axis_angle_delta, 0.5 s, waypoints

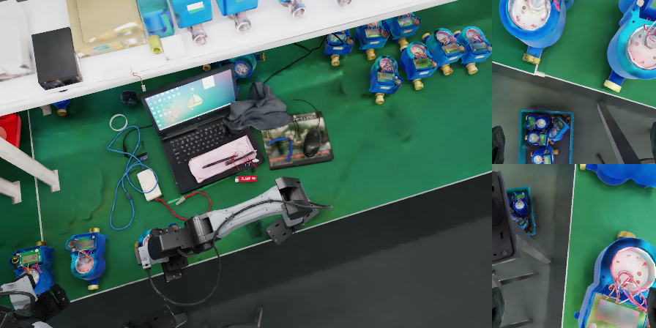R 130 115 205, 17 59 -79, 96 -28 0, 97. L 218 428 229, 36 5 -93, -4 -100 -6, 98. Camera -89 -34 1274, 27 -20 -94, -60 -80 0

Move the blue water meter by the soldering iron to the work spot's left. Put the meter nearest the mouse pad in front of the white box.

right position: 0.3 0.1 -1.2; rotation: -0.91 0.29 -0.30 1.7; gripper: 9.8
left position: 0.5 -1.9 -0.1; rotation: -0.80 -0.38 -0.47 5.7
